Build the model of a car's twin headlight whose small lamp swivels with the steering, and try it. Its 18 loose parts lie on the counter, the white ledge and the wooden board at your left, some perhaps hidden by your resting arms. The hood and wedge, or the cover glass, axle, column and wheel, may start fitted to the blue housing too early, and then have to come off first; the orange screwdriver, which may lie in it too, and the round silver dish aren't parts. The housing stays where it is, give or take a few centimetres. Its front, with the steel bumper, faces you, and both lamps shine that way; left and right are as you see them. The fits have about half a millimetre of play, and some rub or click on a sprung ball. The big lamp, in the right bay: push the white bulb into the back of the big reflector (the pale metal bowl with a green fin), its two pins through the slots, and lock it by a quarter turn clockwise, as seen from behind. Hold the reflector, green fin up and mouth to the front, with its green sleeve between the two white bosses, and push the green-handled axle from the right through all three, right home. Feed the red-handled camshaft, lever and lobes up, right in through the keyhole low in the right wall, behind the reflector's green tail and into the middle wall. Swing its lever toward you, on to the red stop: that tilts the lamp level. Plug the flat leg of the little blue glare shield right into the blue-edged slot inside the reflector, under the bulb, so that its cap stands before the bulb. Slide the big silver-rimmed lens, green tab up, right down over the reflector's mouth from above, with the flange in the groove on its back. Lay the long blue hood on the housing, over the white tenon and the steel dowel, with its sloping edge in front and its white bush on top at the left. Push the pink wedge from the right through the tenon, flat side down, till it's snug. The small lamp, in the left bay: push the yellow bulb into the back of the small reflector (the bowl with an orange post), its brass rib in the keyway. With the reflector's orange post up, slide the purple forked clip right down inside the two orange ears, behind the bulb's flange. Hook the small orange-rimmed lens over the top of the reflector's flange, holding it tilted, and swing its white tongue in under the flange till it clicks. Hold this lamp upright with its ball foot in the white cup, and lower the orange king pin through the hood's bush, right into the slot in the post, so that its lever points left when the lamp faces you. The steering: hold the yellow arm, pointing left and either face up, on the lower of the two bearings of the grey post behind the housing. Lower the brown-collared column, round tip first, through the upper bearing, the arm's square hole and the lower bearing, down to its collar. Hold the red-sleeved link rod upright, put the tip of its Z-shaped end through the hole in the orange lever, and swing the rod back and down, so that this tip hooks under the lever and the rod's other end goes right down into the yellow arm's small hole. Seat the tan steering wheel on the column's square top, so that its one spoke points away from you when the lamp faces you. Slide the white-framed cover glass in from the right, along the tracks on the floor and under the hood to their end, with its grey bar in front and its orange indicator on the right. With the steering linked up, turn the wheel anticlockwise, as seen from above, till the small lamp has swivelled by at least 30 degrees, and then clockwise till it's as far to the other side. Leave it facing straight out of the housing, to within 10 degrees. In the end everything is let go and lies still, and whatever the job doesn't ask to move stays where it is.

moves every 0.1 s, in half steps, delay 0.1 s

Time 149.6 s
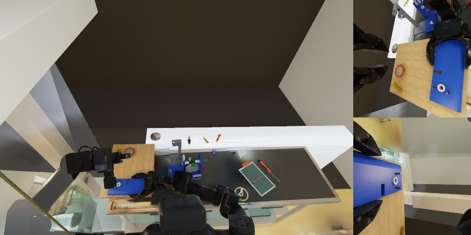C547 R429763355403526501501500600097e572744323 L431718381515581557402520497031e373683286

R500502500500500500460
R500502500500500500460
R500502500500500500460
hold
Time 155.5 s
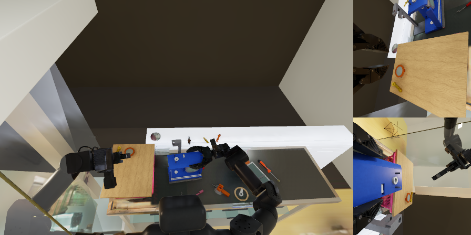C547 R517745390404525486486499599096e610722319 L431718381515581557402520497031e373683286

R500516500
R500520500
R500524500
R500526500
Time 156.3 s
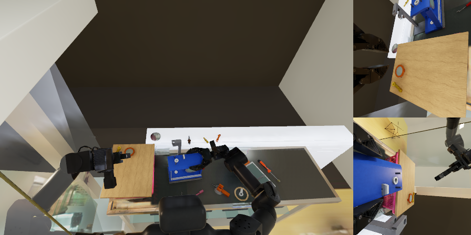C547 R517749390404525486485500599096e608723319 L431718381515581557402520497031e373683286

R500508500
R500508500
R500508500
R500510500
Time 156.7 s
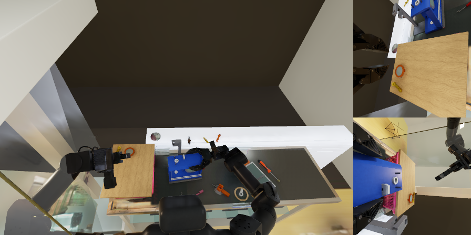C547 R517750390404525486485500599096e608724319 L431718381515581557402520497031e373683286

R500510500
R502510499
R502512499
R500512500
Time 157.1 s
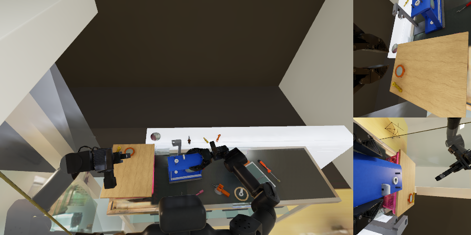C547 R517751390404525486485499599096e608724319 L431718381515581557402520497031e373683286

R500508500
R500506500
R502506499
R502506499
R500506500
R500506500
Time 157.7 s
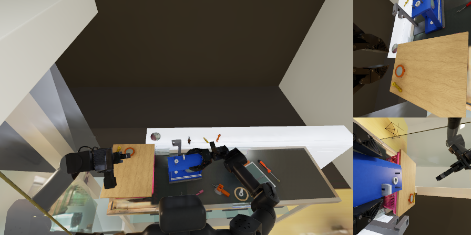C547 R517751390404525486485499599096e608724319 L431718381515581557402520497031e373683286

R502504499
R502504499
R500504500
R500504500
R502504499499500498514
R502504499499500498508
R500504500499500498507
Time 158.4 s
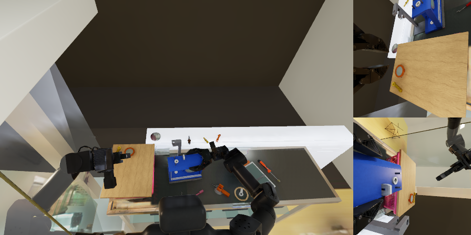C547 R517752390404525486485500599097e608724319 L431718381515581557402520497031e373683286

hold
hold
hold
hold
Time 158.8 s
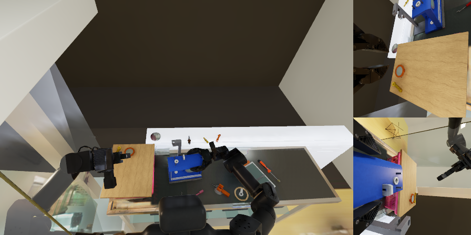C547 R517752390404526486485500599102e608724319 L431718381515581557402520497031e373683286

hold
R520490503
R537484506501500502500
R549482511
R549486511
R550478486506494492500
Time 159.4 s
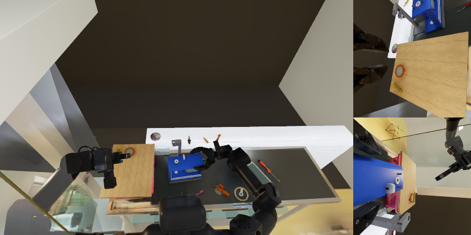C547 R523750391404525485485500599102e610722318 L431718381515581557402520497031e373683286

R550470463510488483500
R566462439513482473500
R582462424516480468500
R596476422517480466460
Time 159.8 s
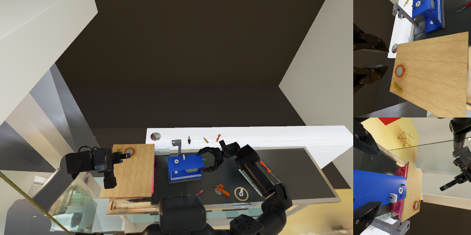C547 R536744382411540479475496597102e618714313 L431718381515581557402520497031e373683286

R598488422517480464460
R590522428517480460460
R581548435519482457460
R542584450514484461469
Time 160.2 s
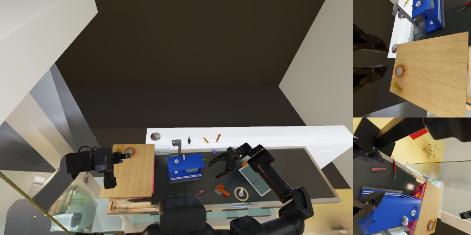C547 R555746367429566474461493592061e627704303 L431718381515581557402520497031e373683286

R511612466508488464479
R474622476504490472490
R454620486504494478500
R449598488501496487500
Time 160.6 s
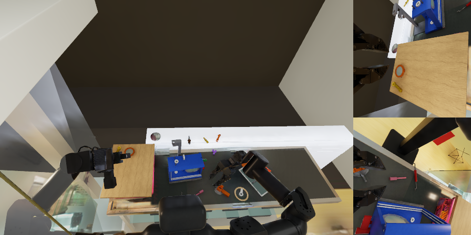C547 R557768363450584477454497589037e628704302 L431718381515581557402520497031e373683286

R454578486497496490500
R473542491
R485512492
hold
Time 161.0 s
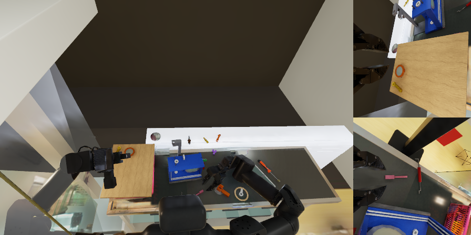C547 R550781361456586475452500588036e624710306 L431718381515581557402520497031e373683286

hold
R490516493502500499500
R484528488503498497500
R483530484
R487516489
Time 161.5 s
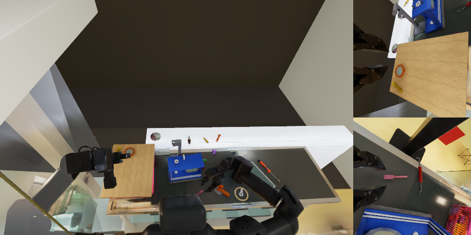C547 R549784361457587477452499588036e624711306 L431718381515581557402520497031e373683286

R491514492
R492516494
R491518492
R492516494
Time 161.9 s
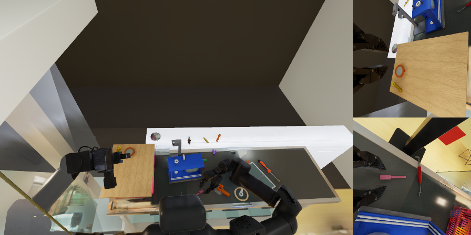C547 R547787359457587477451499587036e623713306 L431718381515581557402520497031e373683286

R495510497
R497508497
R497512497
R496512495
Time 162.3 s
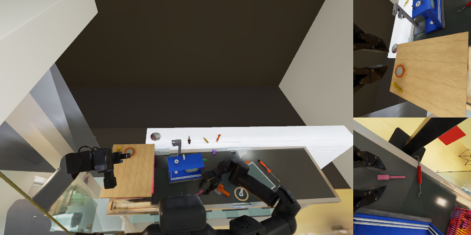C547 R545789359457587477451499587036e623713306 L431718381515581557402520497031e373683286

R497508497
R499504498
R500504500499500498464
R500502500499500498464
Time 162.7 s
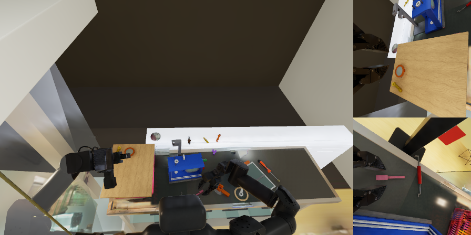C547 R545790358457587476451500587031e623714306 L431718381515581557402520497031e373683286

R499500498500500500474
R500500500500500500489
R500500500500500500489
R500500500500500500489
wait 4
R500478500
R500454500
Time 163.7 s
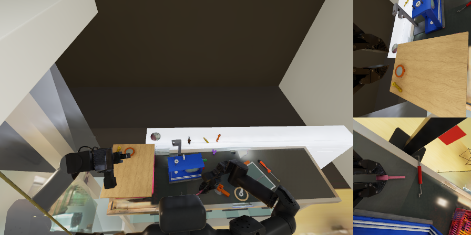C547 R545790358458587476451500587012e623714306 L431718381515581557402520497031e373683286

R501442504
R501442504
R498434513502508501490
R497426524503516503490
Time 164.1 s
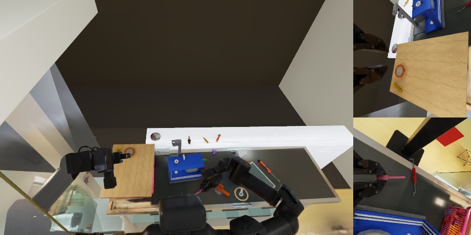C547 R545779358457587476452501588012e625710306 L431718381515581557402520497031e373683286

R496404537506522505490
R494384543506528505490
R492376552506532505490
R491376555506532505490
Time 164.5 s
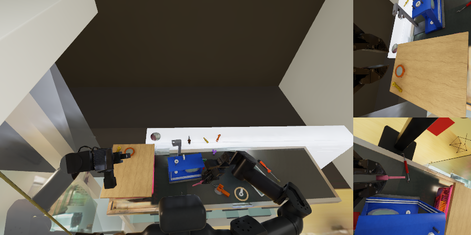C547 R544760364451586485469499595012e626704306 L431718381515581557402520497031e373683286

R489384563505538503490
R485390571505542503490
R480436583502548501490
R478478596499552498490
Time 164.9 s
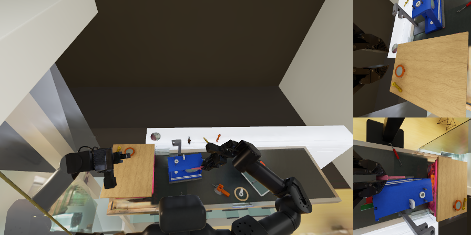C547 R542739378448585501499498600012e624700312 L431718381515581557402520497031e373683286

R480518576494542495490
R484536559494530493490
R475542534496514495490
R461538516
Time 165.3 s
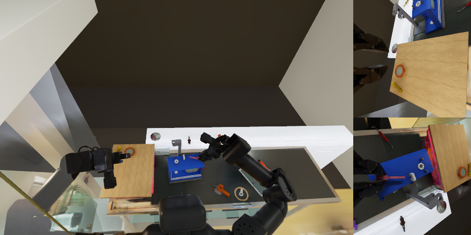C547 R539743392453587513526500596012e615702323 L431718381515581557402520497031e373683286

R474524505
R494512500
hold
hold
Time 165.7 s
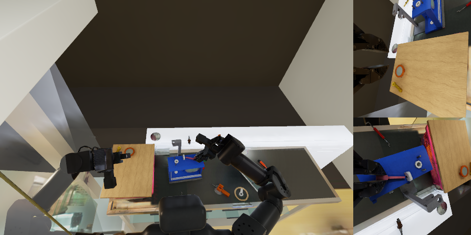C547 R534747393453587513526500596012e612704326 L431718381515581557402520497031e373683286

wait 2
R497502503
R491502505
R488502501
R491502498
R493500498
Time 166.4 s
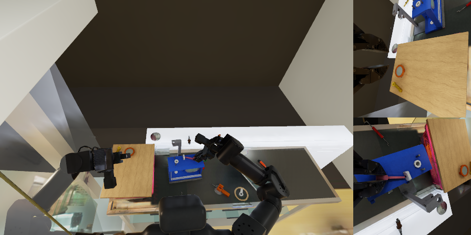C547 R533747394453587513527500596012e611705326 L431718381515581557402520497031e373683286

R493500496
R493500498501496502490
R496500499501492502490
R498500501498490501490e506482500
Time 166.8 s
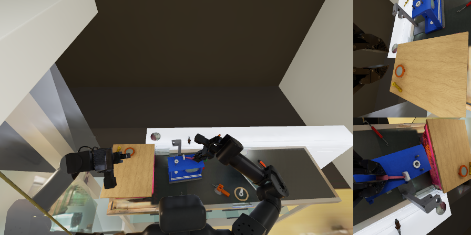C547 R532747394453587513525500597012e611705326 L431718381515581557402520497031e373683286

R499500502500488500490e505480503
R500500506500486500490
R500500506500484500490
R500500508500482500490
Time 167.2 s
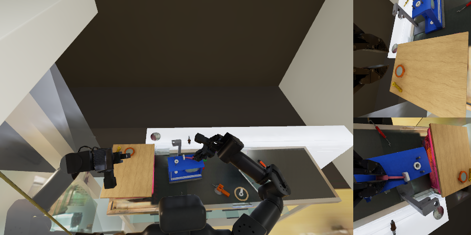C547 R532747395451587509517499599012e612702327 L431718381515581557402520497031e373683286

R498500509498480501490
R498500509498480499490
R496500509500480500490
R495500510500478500490
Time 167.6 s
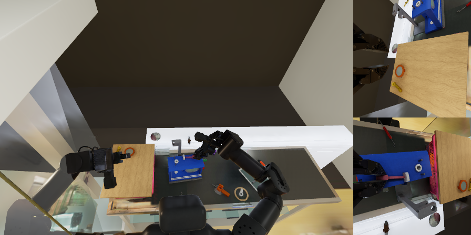C547 R533747397451587502503500600012e610701328 L431718381515581557402520497031e373683286

R495500510498478501490
R492500509498480501490
R492500507500482500490
R488500501500490500490
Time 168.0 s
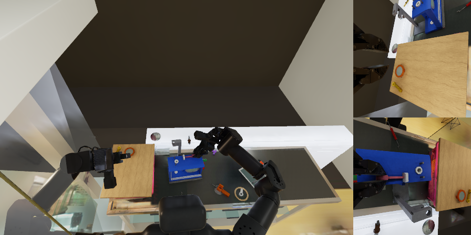C547 R532747399451587494488500599012e608700331 L431718381515581557402520497031e373683286

R485500498
R484500496
R484500496
R482500497
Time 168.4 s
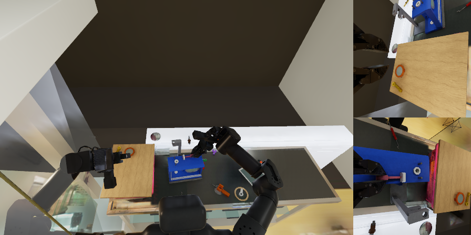C547 R530747400451587493486500599012e606700332 L431718381515581557402520497031e373683286

R482500497
R484500496
R484500496
R486500496
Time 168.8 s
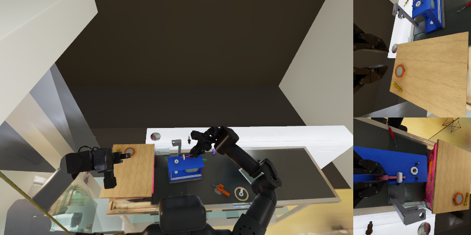C547 R527747399451587493486500599012e605700333 L431718381515581557402520497031e373683286

R489500497
R489500497
R489500497
R486500496
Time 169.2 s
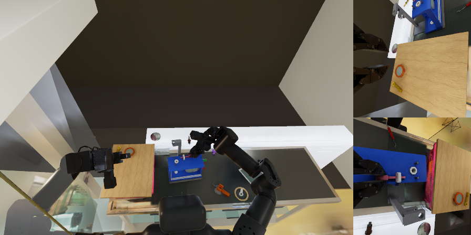C547 R527747399451587493486500599012e604700333 L431718381515581557402520497031e373683286

R486500496
R488500495
R491500496
R491500496
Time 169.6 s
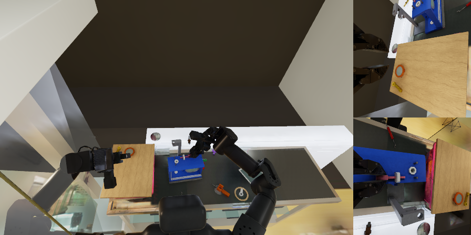C547 R526747399451587493486500599012e604701334 L431718381515581557402520497031e373683286

R491500496
R493500496
R493500496
R493500496
R493500496
R493500496500498500514
R493500496500498500507
R495500497500498500505
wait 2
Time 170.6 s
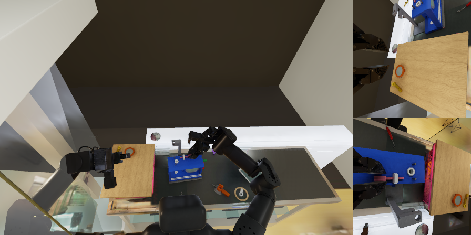C547 R524747398451587493485500599018e604701334 L431718381515581557402520497031e373683286

hold
R516498504
R526498505
R529500508
R524500505
R520500503
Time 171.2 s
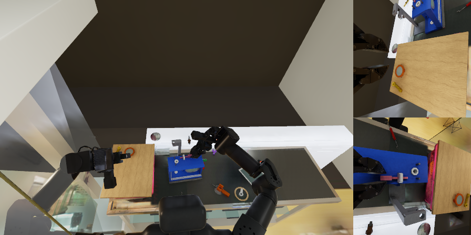C547 R528747399451587493485500599018e605700333 L431718381515581557402520497031e373683286

R518500503500502500500
R518500503
R518500503
R516502504
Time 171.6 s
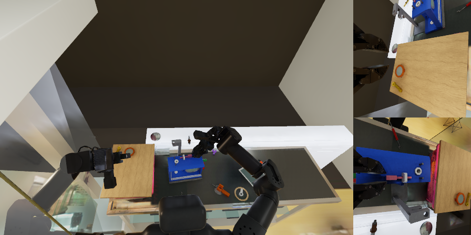C547 R532747400451587493485499599018e607700332 L431718381515581557402520497031e373683286

R511502501498502501487
R504502499498502501487
R502502499500502500492
hold
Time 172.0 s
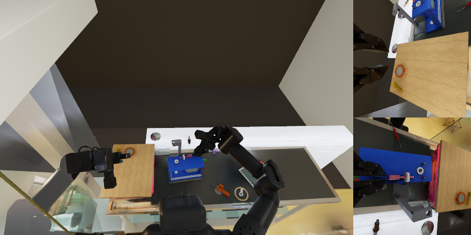C547 R533747400451587493486500599005e607700331 L431718381515581557402520497031e373683286

hold
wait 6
R498500499
R494500500
R493498498
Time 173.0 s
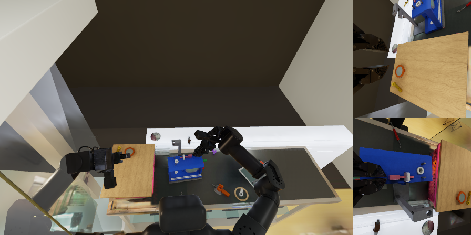C547 R533747400451587494486500599003e607700331 L431718381515581557402520497031e373683286

R491498498
R491498498
R489498499
R491498498
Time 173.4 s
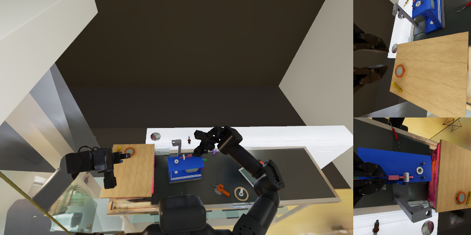C547 R532747400451587494487500599003e607700331 L431718381515581557402520497031e373683286

R491498498
R491498498
R489498497
R487498498
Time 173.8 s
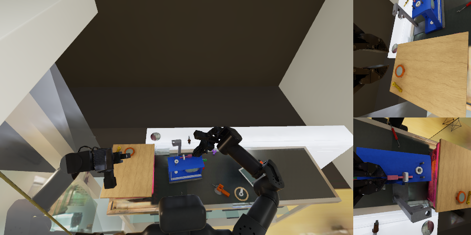C547 R532747400451587494487500599003e607700331 L431718381515581557402520497031e373683286

R486498496
R486498496
R488496495
R488496495
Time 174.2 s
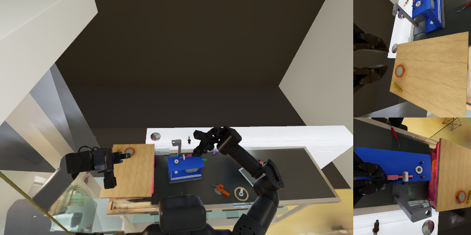C547 R532747400452587494488500599003e607700331 L431718381515581557402520497031e373683286

R488498495
R488498495
R488496495
R488496495
R488498495
R504498499
R521498502501494502500
R537486504
R546478508
R543466525507504494500
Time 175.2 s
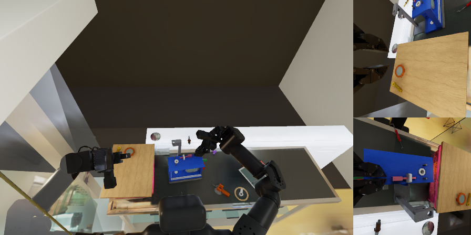C547 R536746400451587493485500599003e608699331 L431718381515581557402520497031e373683286

R541460542515504485500
R556474565526502476500
R571488581534502467500
R577504586535500463538
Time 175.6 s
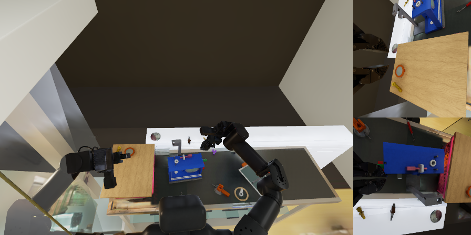C547 R547741411463593507486487598003e609695331 L431718381515581557402520497031e373683286

R577512586533496463538
R576524582531492462529e494484508
R576530582530490460512e492488509
R577536580528488459500
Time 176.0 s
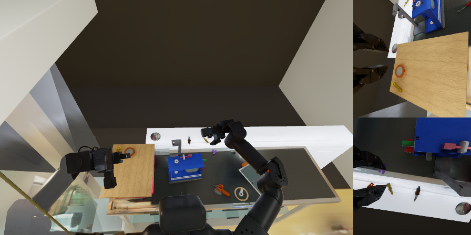C547 R564744429489595530476468592038e608692332 L431718381515581557402520497031e373683286

R575542578524486462500
R572552575522484460500
R571560573520482461500
R551566554512486469500
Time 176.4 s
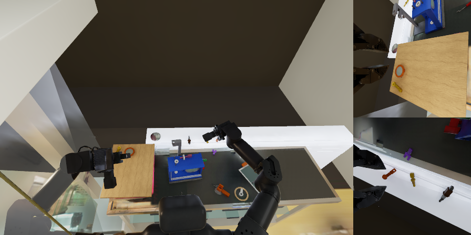C547 R579752446511586549455460580040e604693334 L431718381515581557402520497031e373683286

R541566534507492479500
R517540516501496489500
R506518500
hold
